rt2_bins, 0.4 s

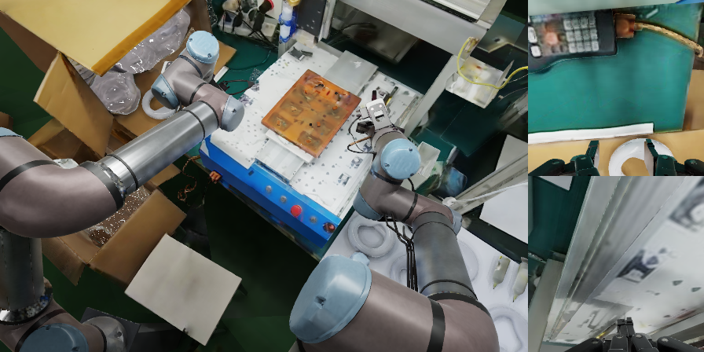R 782 -265 192, 75 8 -66, -10 99 0, 2. L 760 306 134, 16 34 -93, -90 43 1, 49. Camera 186 -100 994, 39 11 -91, 28 -96 0

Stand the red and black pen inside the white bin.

0 111 93 161 88 166 148 255 128 128 128 128 128 128 113
